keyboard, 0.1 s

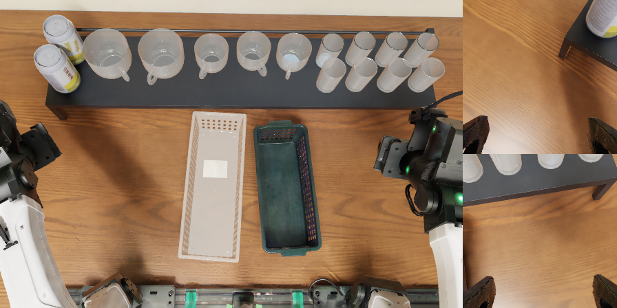R 349 709 250, 9 78 62, 99 0 -15, 69. L -375 708 245, -33 77 54, 85 0 52, 70. Camera 928, 3 95 31, 100 -3 0

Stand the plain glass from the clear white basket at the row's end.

esc
